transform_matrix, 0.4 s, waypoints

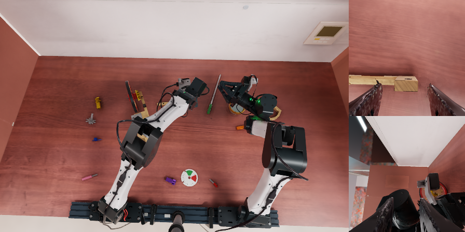R 488 -153 197, 55 83 8, 4 6 -100, 29. L 495 -5 42, 50 8 -86, 16 -99 0, 51. Camera 47 17 934, 38 2 -93, 4 -100 -1
right matrix: 0.836 0.043 0.547 0.488 -0.549 0.063 0.833 -0.153 0.001 -0.997 0.076 0.197; gripper: 0.029
left matrix: 0.853 0.162 0.496 0.495 0.141 -0.987 0.081 -0.005 0.503 0.001 -0.864 0.042; gripper: 0.051

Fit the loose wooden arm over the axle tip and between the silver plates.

right matrix: 0.836 0.044 0.547 0.488 -0.549 0.063 0.833 -0.154 0.002 -0.997 0.076 0.197; gripper: 0.030
left matrix: 0.856 0.161 0.492 0.504 0.144 -0.987 0.072 -0.004 0.497 0.009 -0.868 0.027
